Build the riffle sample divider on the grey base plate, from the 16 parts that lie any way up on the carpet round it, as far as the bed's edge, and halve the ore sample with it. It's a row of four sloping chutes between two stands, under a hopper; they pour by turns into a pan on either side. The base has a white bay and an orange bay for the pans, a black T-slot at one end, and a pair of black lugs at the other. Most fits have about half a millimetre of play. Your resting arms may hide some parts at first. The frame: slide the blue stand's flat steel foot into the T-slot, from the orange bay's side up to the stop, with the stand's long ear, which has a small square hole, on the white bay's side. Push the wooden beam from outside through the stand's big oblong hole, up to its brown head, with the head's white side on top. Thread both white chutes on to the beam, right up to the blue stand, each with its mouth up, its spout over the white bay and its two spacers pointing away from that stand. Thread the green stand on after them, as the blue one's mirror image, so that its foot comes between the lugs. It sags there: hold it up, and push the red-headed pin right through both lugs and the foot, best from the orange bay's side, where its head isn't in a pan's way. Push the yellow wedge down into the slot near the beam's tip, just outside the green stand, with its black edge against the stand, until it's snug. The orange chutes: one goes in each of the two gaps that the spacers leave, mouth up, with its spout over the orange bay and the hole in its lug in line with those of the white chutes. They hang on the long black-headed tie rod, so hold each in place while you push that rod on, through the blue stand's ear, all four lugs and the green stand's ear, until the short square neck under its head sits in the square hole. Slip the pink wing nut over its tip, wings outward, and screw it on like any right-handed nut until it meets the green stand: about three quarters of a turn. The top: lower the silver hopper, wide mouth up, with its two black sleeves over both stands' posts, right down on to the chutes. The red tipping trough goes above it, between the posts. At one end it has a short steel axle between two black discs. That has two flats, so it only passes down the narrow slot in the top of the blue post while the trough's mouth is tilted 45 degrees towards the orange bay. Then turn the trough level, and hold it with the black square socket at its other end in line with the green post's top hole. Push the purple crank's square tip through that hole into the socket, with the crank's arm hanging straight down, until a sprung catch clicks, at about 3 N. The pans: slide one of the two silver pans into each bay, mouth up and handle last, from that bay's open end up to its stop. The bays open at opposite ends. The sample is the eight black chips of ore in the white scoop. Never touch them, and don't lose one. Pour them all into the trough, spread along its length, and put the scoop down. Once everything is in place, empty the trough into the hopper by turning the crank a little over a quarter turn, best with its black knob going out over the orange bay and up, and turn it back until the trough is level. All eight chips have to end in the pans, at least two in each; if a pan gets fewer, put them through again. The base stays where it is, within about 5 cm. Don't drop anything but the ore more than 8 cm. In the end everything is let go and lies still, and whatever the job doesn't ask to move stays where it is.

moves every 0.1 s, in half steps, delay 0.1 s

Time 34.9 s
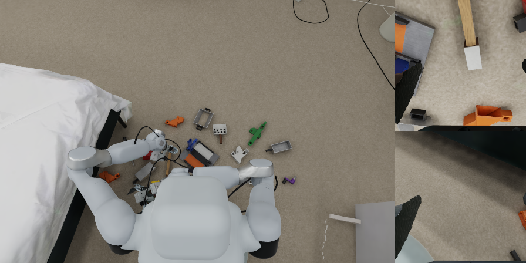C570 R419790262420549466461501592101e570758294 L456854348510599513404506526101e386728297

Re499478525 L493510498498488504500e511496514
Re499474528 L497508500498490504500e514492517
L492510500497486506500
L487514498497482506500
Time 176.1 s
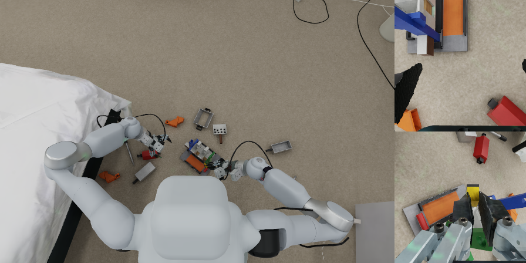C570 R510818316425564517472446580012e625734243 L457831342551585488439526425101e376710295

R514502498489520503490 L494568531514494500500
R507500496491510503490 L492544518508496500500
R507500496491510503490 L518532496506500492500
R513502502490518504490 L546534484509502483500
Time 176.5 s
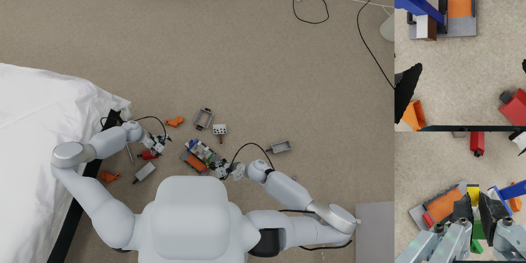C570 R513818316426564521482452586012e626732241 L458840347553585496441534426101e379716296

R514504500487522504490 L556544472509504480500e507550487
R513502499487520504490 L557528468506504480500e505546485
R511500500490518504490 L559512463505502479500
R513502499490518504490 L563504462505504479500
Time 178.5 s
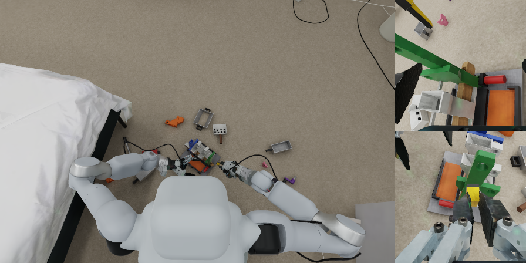C570 R527822319441569542552493585012e627729231 L503837317591542495466566433101e384737289

R495538513487522504490
R481552518494512503490
R483556519494508503490
R493538513496506501490
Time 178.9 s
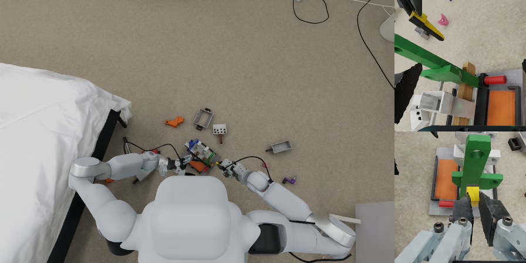C570 R525831322444571544561500579012e623736230 L503837317591541496467566433101e384737289

R493528513
R490528510 Le505492511
R488526508 Le504492513
R491522505 L500502497
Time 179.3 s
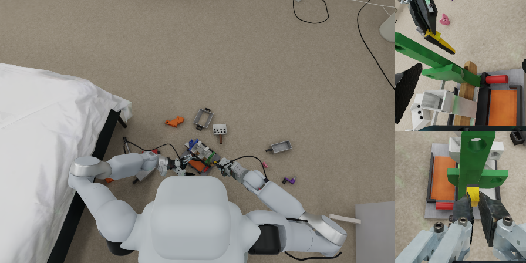C570 R523836324445571544563500578012e619743231 L503836317591541496467567433101e384737290

R493516507
R493514504
R493514504
R493514504
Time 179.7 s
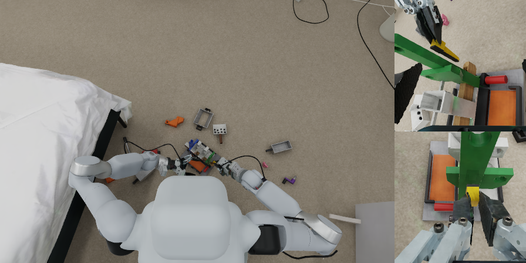C570 R522839325445571544563500578012e617746231 L503837317591541496467566433101e385736290

R493512504
R494508503
R497504500 Le504494510
Le504494510
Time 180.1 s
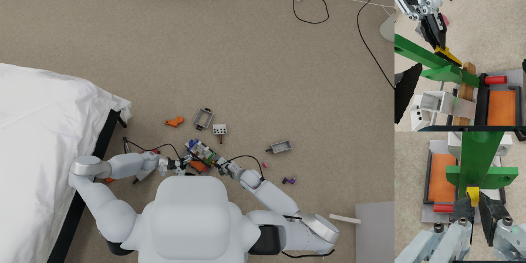C570 R521841326445571544563500578012e616747232 L503836317591541496467566433101e385736291

hold
hold
hold
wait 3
R496502504
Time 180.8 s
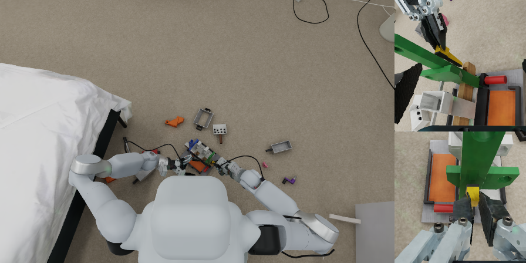C570 R521841326445571544562500578012e616748232 L503837317591541496467566433101e385735292

R493506507
R494508506
R497510503
R499514501
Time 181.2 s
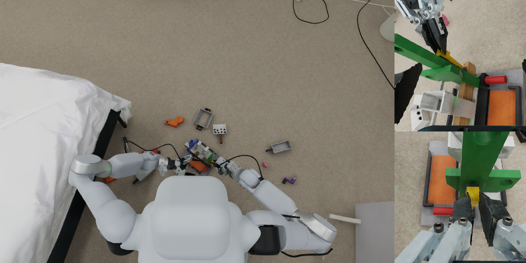C570 R520843327445571544562500578012e615749233 L503837317591541496467566433101e385735292

R499514501
R500516500
R499516501
R499518499
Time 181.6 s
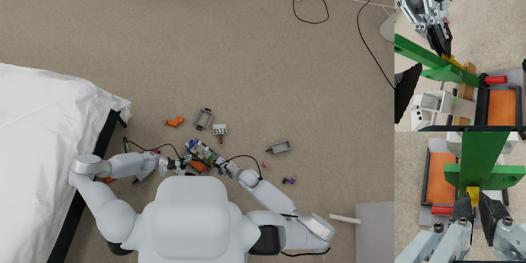C570 R520846327445571544562500578012e613750233 L503837317591541496467566433101e385735292

R500518500
R500518500
R499518501
R500512500
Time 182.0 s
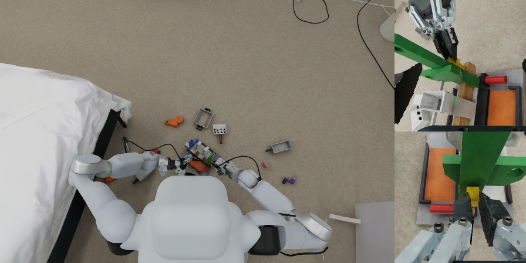C570 R520849327445571544562500578012e612752233 L503837317591541496467566433101e385735292

R500508500
R499510501
R497512500
R497512500
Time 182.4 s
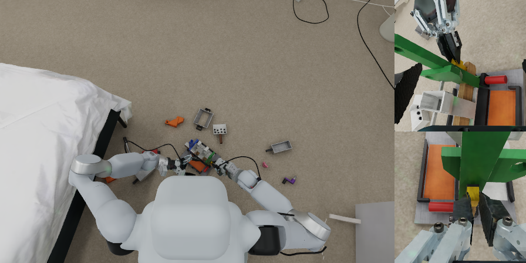C570 R520851327445571544562500578012e611753233 L503837317591541496467566433101e385735292

R499508499
R499506499
R500504497
R500504497
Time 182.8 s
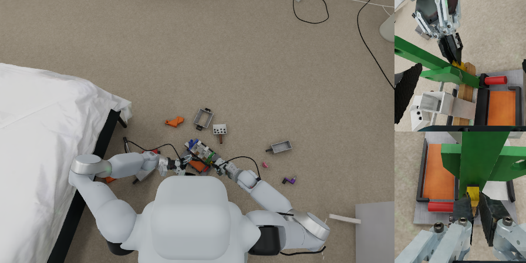C570 R519852328444570544562500578012e611753234 L503837317591541496467566433101e385735292

R500504497
R500504497
R500504497
R500504497
R500504497
R500504497
R500504497
R500504497
R500504497
R500504497499500501526
R500504497499500501526
R500504500500500500521
R499500501500500500507
hold
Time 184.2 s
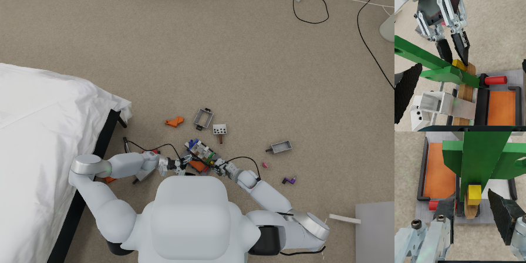C570 R519852327444570544562501578036e612753233 L503837317591541496467566433101e385735292

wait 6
R513484490 L472508508503502509500
R523470481 L443514515504504518500
R529464475 L429514524505504523500
R513476482 L460504513504502513500
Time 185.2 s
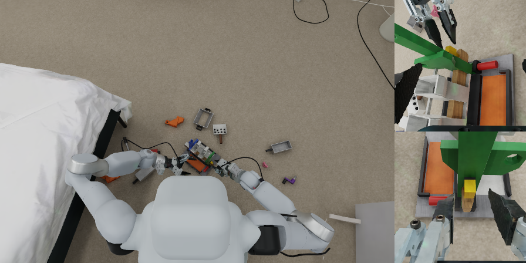C570 R523848325444571544562501578036e615748232 L494839320586551495458564435101e382731292

R516464482500500500540 L463504510504502510500
R522446477500500500540 L447512509504504516500
R529436472500500500540 L433514519505504520500
R516454479500498500535 L457508513504502513500
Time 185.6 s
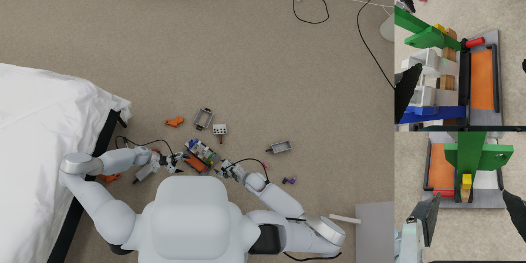C570 R528839321445571544563501578077e621740230 L484841323580560495451561438101e379726291

R499454479503494500523 L456508512502502514500
R487440474504492502512 L440514510504504518500
R482430473504490502500 L430512522507504521500
R486454483503494503500 L459506512504502513500
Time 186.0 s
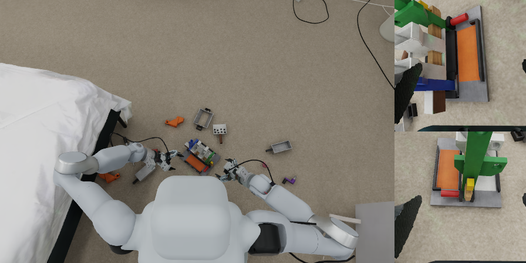C570 R528828317443570543559499581100e625732229 L472844326572570496442556441101e376722291

R465470486504490502500 L463504510503502511500
R444472482506486500500 L447512511502504517500
R427462481506482503500e489526497 L433514519507504521500
R447472487506486503500e490520496 L453508514505502514500
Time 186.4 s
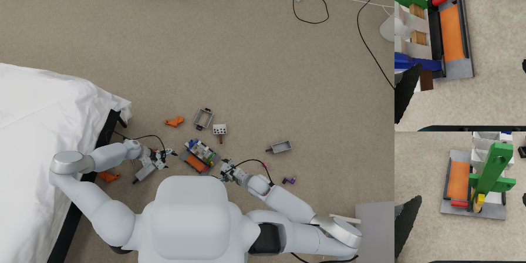C570 R519822313439569539551497586100e626731229 L462846330563577497435551444101e375718290

R451470494506488503500 L454508510504502513500
R442468489507486502500 L444512514504504518500
R428462485508482503500 L434514518505504520500
R448474486506486503500 L454508516504502513500
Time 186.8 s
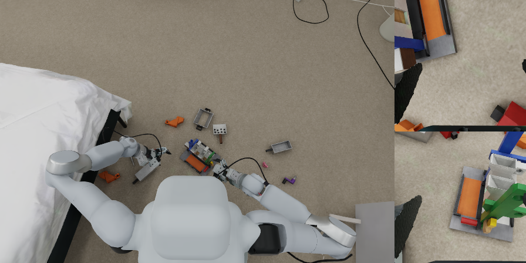C570 R508817311435566536542493590100e623735230 L452848333554584499428545447101e373716290

R449474490506488503500 L450510511502502514500
R438472484506484500500 L440512515504504518500
R427462484507482502500 L432514521505504520500
R448470489506488503500 L451510516504502516500
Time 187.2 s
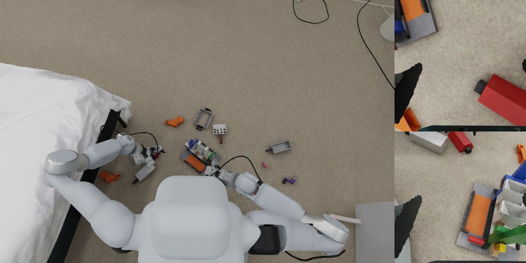C570 R497812309431565532533489594100e620741233 L441850336544590500422538450101e373714290

R449472487506488503500 L452510513504502516500
R441472484507484502500 L442512514505504517500
R427462484507482504500 L432514518505502520500e495500491
R451474489504488502500 L449510513502500514500
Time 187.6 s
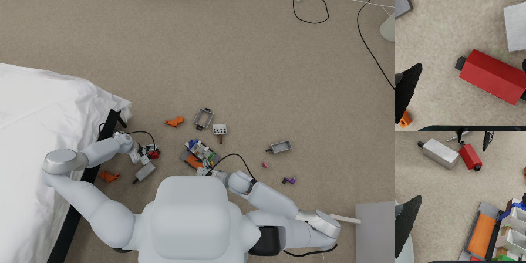C570 R486806307427563527524485596100e617746237 L429853339532595502417529453101e373713289

R451474489507488502500 L456508514504502513500
R440470486507484502500 L443510518504504518500
R428462483506480503500 L433512519505502520500
R451472489506486503500 L453508514504502513500
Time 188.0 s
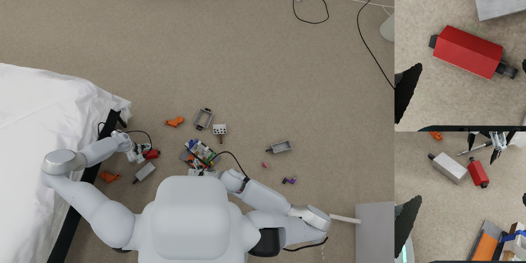C570 R475801305424561522513482597100e612752243 L419855343521598505414521455101e372712289

R451474489507488502500 L452510510502502514500
R441472484507484502500 L439512517504504518500
R430462484508482503500 L433514519504504521500
R454474489506488500500 L452510513504502516500
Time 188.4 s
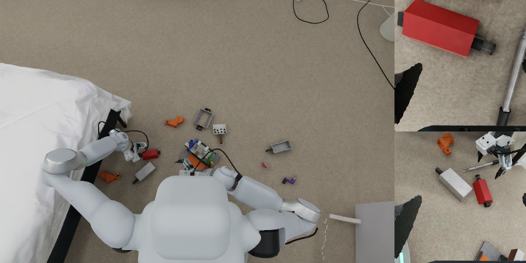C570 R464796302422560517504477597100e605758251 L407857346510599507411512457101e373713290

R452476487504488502500 L454510513505502514500e499510496
R442472486507484502500 L442512514504502518500e500512497
R433468484507482502500 L433512517504502518500
R455478490506488500500e458522529 L454508516504502513500
